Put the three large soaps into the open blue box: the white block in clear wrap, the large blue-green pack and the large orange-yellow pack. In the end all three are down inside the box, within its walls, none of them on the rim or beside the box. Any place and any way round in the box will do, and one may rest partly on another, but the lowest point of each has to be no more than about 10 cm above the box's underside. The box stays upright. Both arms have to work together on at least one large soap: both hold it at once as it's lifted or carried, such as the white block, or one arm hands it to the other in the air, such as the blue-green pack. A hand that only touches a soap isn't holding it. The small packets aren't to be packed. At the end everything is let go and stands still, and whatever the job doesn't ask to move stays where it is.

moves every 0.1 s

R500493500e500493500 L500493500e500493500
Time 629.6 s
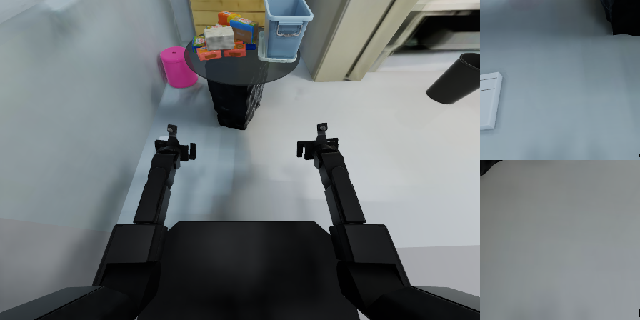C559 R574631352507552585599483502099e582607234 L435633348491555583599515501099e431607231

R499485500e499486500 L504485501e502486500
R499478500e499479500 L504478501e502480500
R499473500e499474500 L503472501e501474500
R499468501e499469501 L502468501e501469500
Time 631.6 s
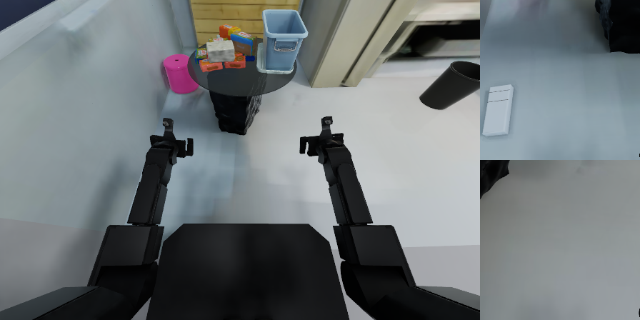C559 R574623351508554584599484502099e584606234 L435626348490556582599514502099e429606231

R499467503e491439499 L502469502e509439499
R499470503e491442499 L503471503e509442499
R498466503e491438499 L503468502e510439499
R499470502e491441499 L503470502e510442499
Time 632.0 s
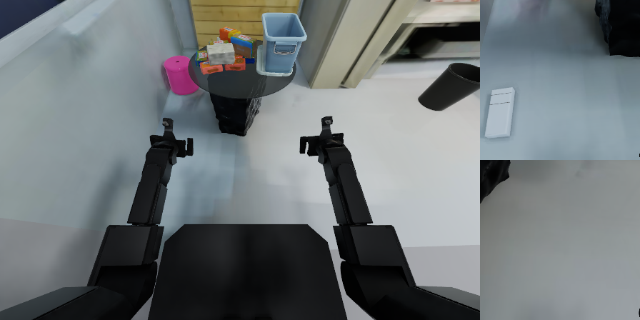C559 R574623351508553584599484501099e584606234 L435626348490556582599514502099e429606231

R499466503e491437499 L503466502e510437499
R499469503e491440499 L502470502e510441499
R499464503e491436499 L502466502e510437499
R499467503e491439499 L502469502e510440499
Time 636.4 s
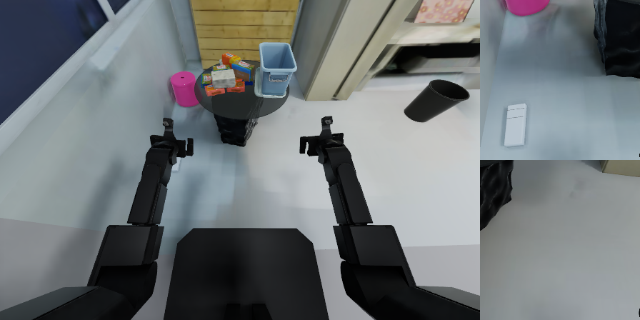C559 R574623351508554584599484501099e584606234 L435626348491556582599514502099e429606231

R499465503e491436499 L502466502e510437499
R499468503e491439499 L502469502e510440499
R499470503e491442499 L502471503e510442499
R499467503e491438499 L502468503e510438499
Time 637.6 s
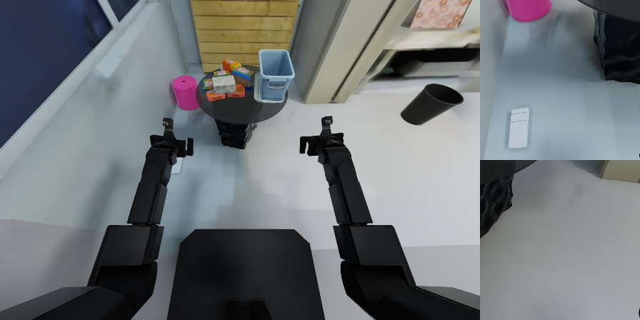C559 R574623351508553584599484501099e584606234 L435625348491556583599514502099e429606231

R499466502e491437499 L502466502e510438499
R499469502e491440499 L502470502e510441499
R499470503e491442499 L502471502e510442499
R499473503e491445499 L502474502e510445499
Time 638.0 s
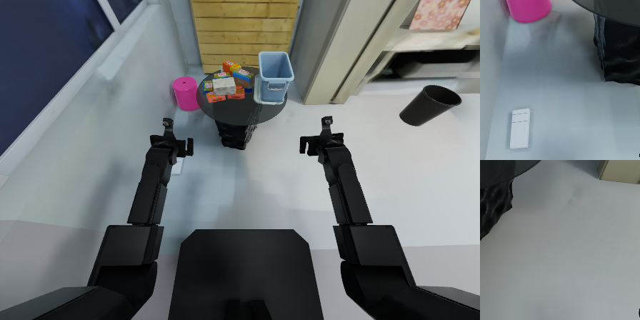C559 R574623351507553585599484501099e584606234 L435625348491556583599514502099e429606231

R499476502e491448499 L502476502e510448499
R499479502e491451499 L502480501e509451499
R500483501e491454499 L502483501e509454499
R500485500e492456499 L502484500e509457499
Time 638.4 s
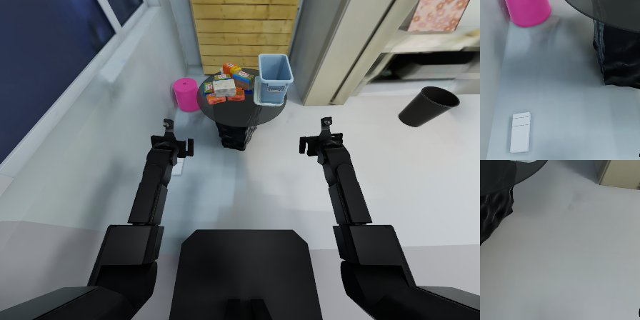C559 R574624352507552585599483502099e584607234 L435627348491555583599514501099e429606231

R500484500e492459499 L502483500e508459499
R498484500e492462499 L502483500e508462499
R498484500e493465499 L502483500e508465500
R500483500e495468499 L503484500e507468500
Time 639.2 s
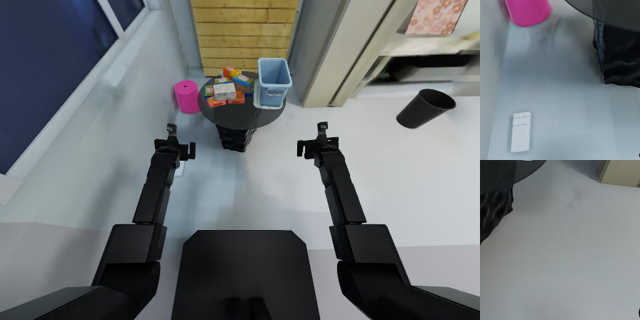C559 R574629352507553585599483502099e582607234 L436632348491555583599515501099e431607231

R500484500e500481500 L500483500e501481500
R500486500e500484500 L500486500e501484500
R500489500e500487500 L500488500e501487500
R500491500e500490500 L501491500e501490500
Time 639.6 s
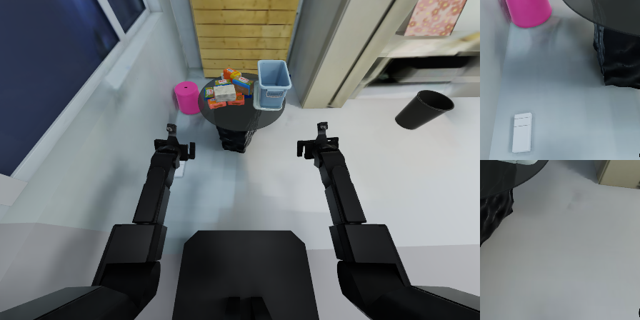C559 R574630352507553585599483502099e582607234 L435632348491555583599515501099e431607231

R500494501 L501495500
R500496501 L501497501
R500497501 L502498501
R500498501 L501498501
R500498501 L502498501
L502498501
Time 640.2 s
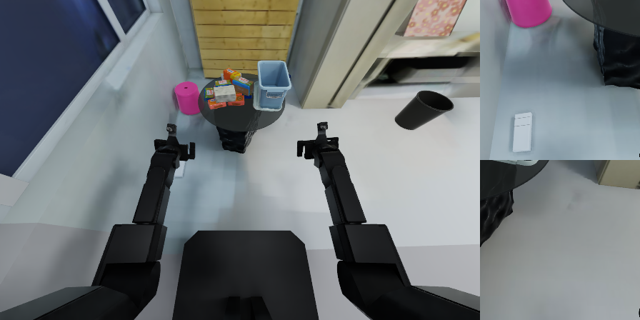C559 R574630352507553585599483502099e582607234 L435633348491555583599515501099e431607231

L502498501
L502499500
hold
R487493496496498501500 L498496495497497499500
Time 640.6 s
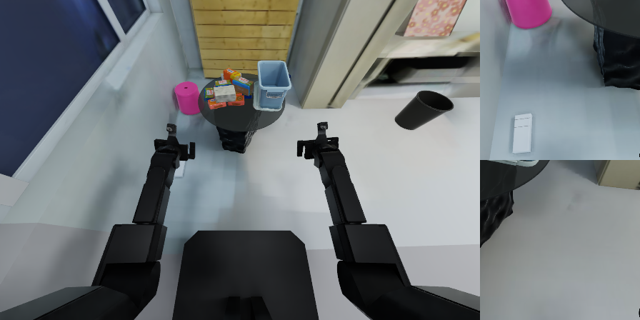C559 R574630351507555583599483502099e582607234 L435633348491556582599515501099e431607231

R473487493492497502500 L496493491494495497500
R466477495496496502500 L497488491495495496500
R458475496496495503500 L494486490496494496500
R459476495494495503500 L493488488495493496500
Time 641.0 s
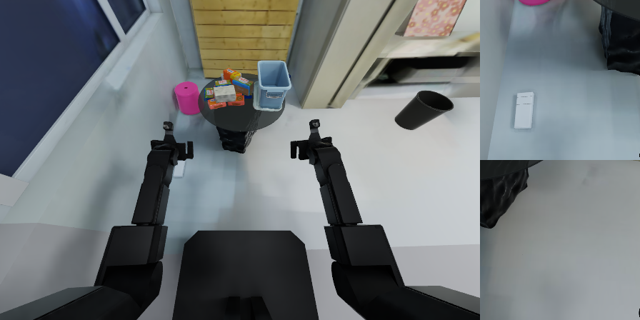C559 R565628347504565576599486507099e579608234 L434631345487563576599512506099e432607231

R464474498496495503500 L495489489495494495500
R463471499497496503500 L496488490495494495500
R462473497496496503500 L494487489495493495500
R462474498496495503500 L495486491496494496500
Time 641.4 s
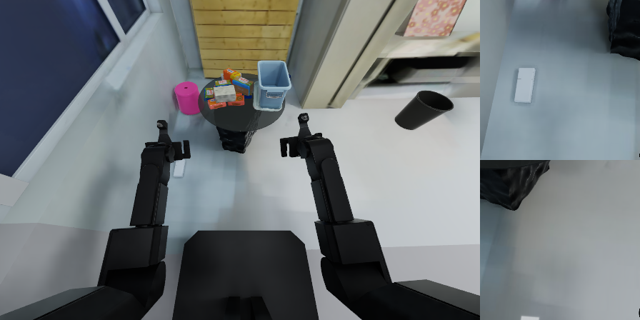C559 R551622343498574567599491514099e573609238 L432628339485572567599507515099e434608230

R463473498496495503500 L495486492496495496500
R466473498496496503500 L494487491496494496500
R465475498497496503500 L494486493497494496500
R476481500499497502500 L498488497499497497500
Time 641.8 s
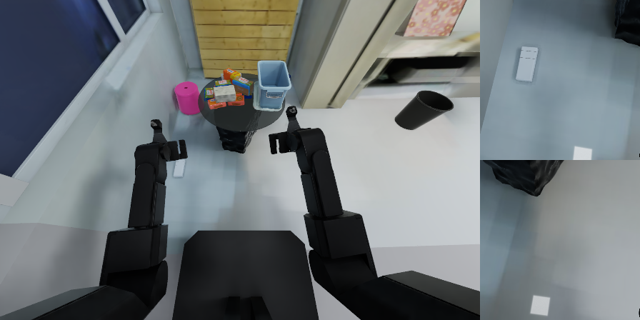C559 R540617341492580559598495519099e567609243 L430626335484578560598504521099e436608230

R482483500499498502500 L497489499499497498500
R484485499498498501500e500497512 L496490498499496497500
R480483500500498502500e500496513 L497489499500497498500
R482484500500497501500 L498489499500497498500
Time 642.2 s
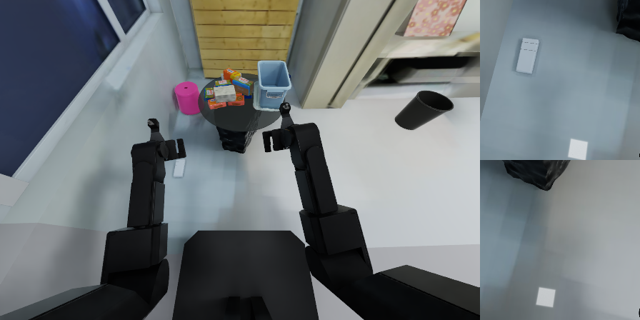C559 R534614340491583555598497520099e566608246 L429625333484581556597503524099e436608230

R488487500 L498491500500498498500
R489488501501498501500 L498491501500498499500
R488487500500498502500e502497510 L497492500500498499500
R488487500e504496510 L497491500500498499500
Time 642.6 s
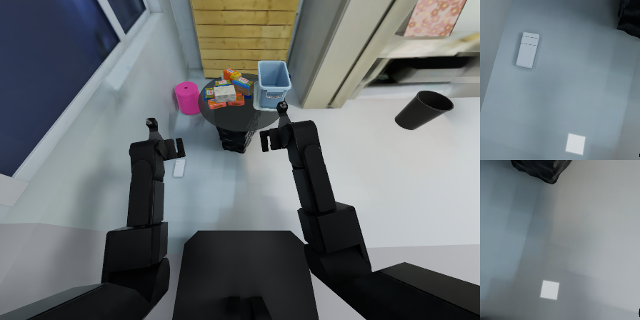C559 R531613339489584553598500521099e565608248 L429624332484583554596502526099e436608231

R489487502501498501500 L497491500
R495490501 L498491501501498499500
R498492502 L498493501
R497492502e505497505 L498493502
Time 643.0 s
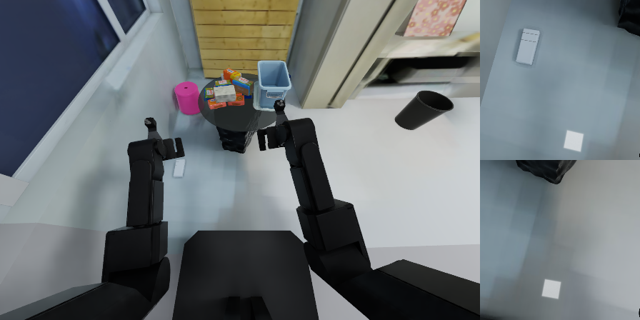C559 R529611338488585552598501521099e565607250 L429624332484583553596501527099e437608231

R497492502 L498494502
R499493502 L498494502
R501494501 L497494502
R501494501 L498495502
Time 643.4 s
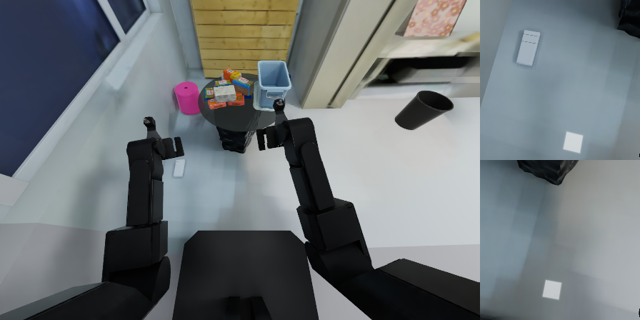C559 R529611339488584552598500522099e566607251 L429623332484583554596501528099e437609231

R500494501 L499497501
R500496501
R500497501
hold
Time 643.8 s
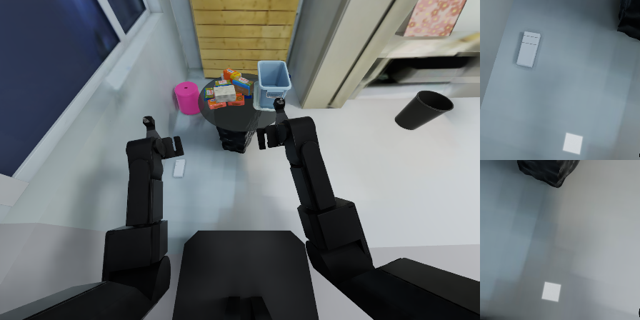C559 R529610339488584553597500522099e566607251 L428622332484582554596501528099e437608232

B505500500
B510500500
B515500499
B519500499
B521499499
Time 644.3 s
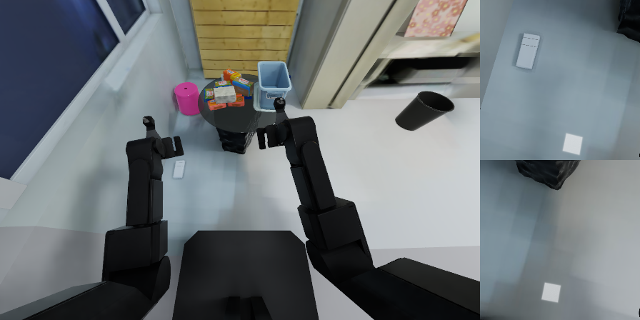C559 R529610339488584553597500522099e567607251 L428622332484582554596501528099e437608232

B521499499
B521499499
B521499499
B520499499
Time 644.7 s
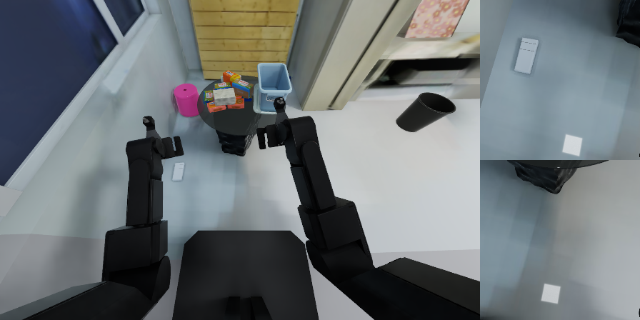C559 R529610339488584553597500522099e567607251 L428622332484582554596501528099e437608232

B520499499
B520499498
B521498498
B521498498
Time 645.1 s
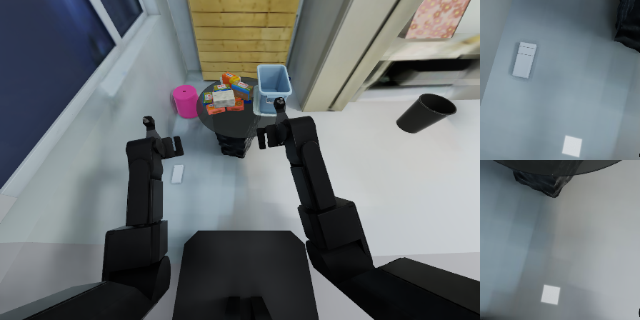C559 R529610339488584553597500522099e567607251 L428622332484582554596501528099e437608232

B521498499
B521498499
B521499499
B520499499
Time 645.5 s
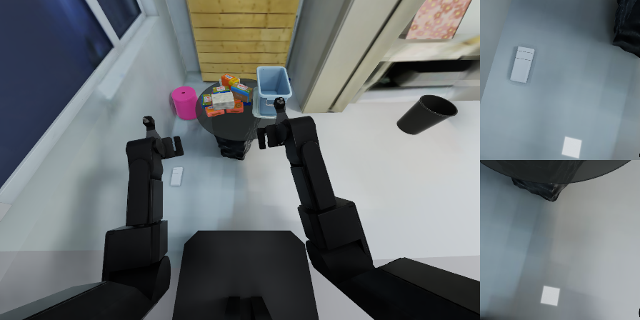C559 R529610339488584553597500522099e567607251 L428622332484582554596501528099e437608232

B520499499
B520499498
B521498498
B521498498
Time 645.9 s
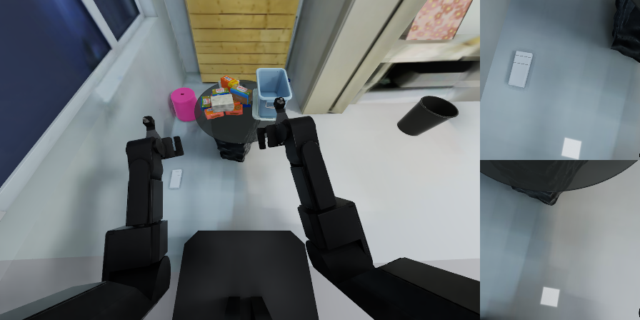C559 R529610339488584553597500522099e567607251 L428622332484582554596501528099e437608232

B521498499
B521499499
B521499499
B520499499
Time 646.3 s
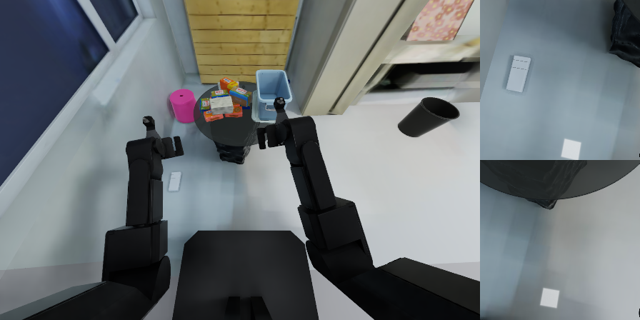C559 R529610339488584553597500522099e567607251 L428622332484582554596501528099e437608232

B520499499
B520498499
B521498498
B521498498
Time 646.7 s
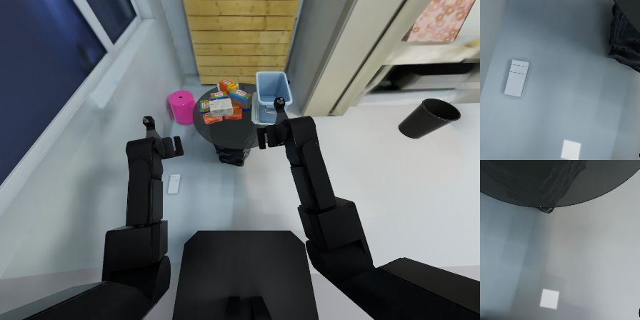C559 R529610339488584553597500522099e567607251 L428622332484582554596501528099e437608232

B521498499
B521499499
B521499499
B521499499
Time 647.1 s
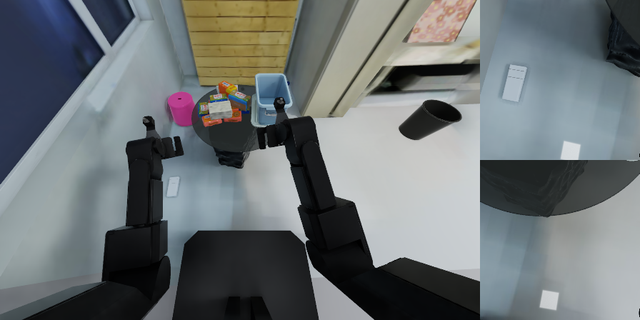C559 R529610339488584553597500522099e567607251 L428622332484582554596501528099e437608232

B521499498
B520498498
B520498499
B520498499
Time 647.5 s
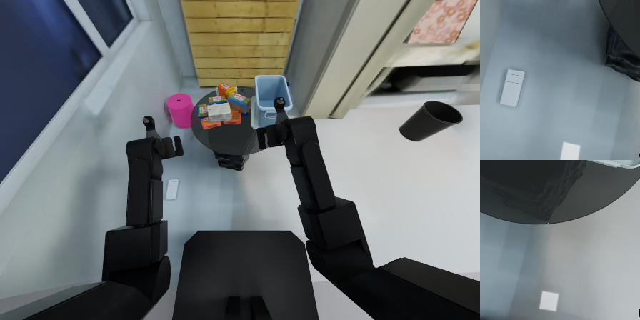C559 R529610339488584553597500522099e567607251 L428622332484582554596501528099e437608232

B520499499
B521499498
B521499498
B521499499
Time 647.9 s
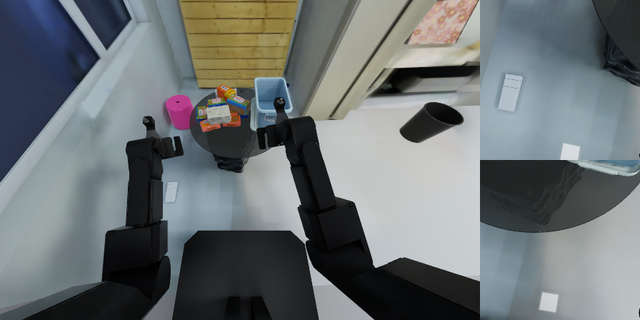C559 R529610339488584553597500522099e567607251 L428622332484582554596501528099e437608232

B521498499
B521498499
B521498499
B521499499
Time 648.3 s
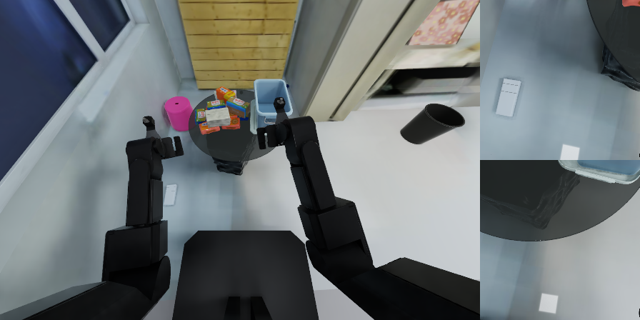C559 R529610339488584553597500522099e567607251 L428622332484582554596501528099e437608232

B520499499
B520499498
B520499498
B521498498
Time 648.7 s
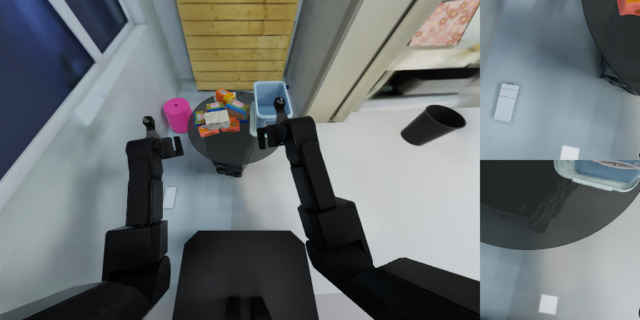C559 R529610339488584553597500522099e567607251 L428622332484582554596501528099e437608232

B521498499
B521498499
B521498499
B521499499
